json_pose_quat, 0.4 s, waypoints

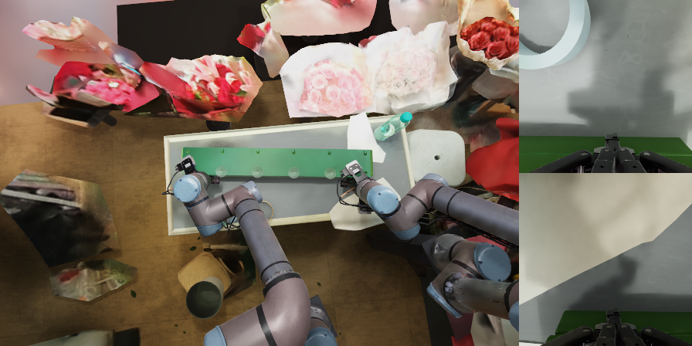R 421 -88 39, 30 -14 -94, 43 90 0, 0. L 670 424 37, 22 -10 -97, 43 90 0, 0. Camera 444 295 1176, 13 -6 -99, -43 -90 0
{"right": {"position": [0.421, -0.088, 0.039], "rotation": [0.162, 0.217, 0.962, -0.037], "gripper": 0.000}, "left": {"position": [0.670, 0.424, 0.037], "rotation": [0.119, 0.221, 0.968, -0.027], "gripper": 0.000}}

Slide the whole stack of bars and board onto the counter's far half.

{"right": {"position": [0.478, -0.120, 0.040], "rotation": [0.163, 0.181, 0.969, -0.029]}, "left": {"position": [0.686, 0.411, 0.037], "rotation": [0.120, 0.182, 0.976, -0.022]}}
